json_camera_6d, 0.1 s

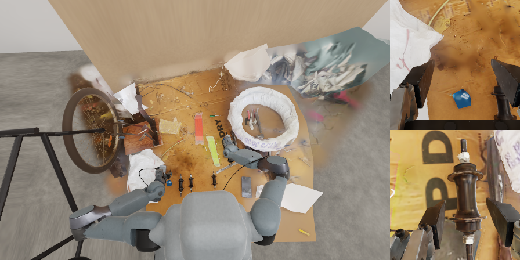R 279 100 1537, 13 -15 98, 95 -26 -17, 47. L -208 287 1319, 2 -15 99, 100 4 -1, 64. Camera 1518, 0 -39 -92
{"right": {"position": [0.279, 0.100, 1.537], "rotation": [-0.276, -0.955, -0.110, 0.952, -0.256, -0.166], "gripper": 0.047}, "left": {"position": [-0.208, 0.287, 1.319], "rotation": [0.037, -0.987, -0.156, 0.999, 0.040, -0.014], "gripper": 0.064}}

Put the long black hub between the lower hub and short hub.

{"right": {"position": [0.288, 0.095, 1.564], "rotation": [-0.274, -0.955, -0.110, 0.951, -0.253, -0.177], "gripper": 0.046}, "left": {"position": [-0.209, 0.287, 1.318], "rotation": [0.038, -0.987, -0.156, 0.999, 0.040, -0.013], "gripper": 0.064}}
